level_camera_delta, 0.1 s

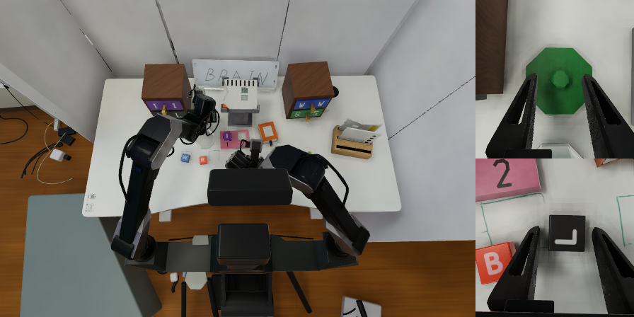R 62 968 324, 8 76 64, 99 0 -13, 50. L -137 920 507, -1 70 71, 100 -1 2, 44. Camera 983, 0 95 32, 100 0 0

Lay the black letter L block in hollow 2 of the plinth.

R500500500500500500501 L501509503499499500501
